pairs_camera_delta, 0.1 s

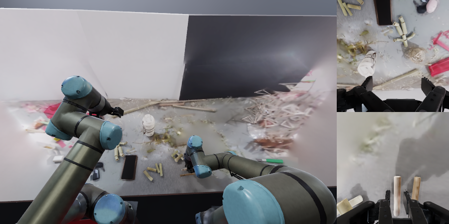R 127 371 955, -3 70 71, 22 70 -68, 26. L -291 16 736, -2 30 95, -100 -7 0, 88. Camera 962, 3 -70 -71

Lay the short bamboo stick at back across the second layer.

R: position x=+0 y=+7 z=+5 rotation rx=-0.1 ry=-0.1 rz=+0.0 grip=+1
